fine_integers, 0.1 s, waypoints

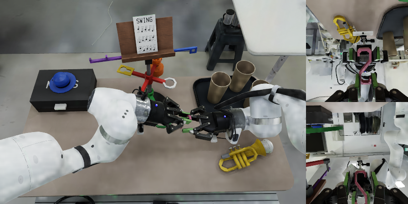R 387 -123 213, -9 100 1, -100 -9 -1, 44. L 387 -127 264, 7 -86 -50, 100 8 0, 23. Camera -1 -8 982, 54 0 -84, -2 -100 -1
38700,-12292,21277,-12755,11529,12749,4382,38697,-12713,26363,15043,16387,-8715,2333

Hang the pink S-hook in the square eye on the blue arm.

38722,-11347,21282,-12748,11467,12657,4427,38684,-12765,26287,15040,16391,-8710,0
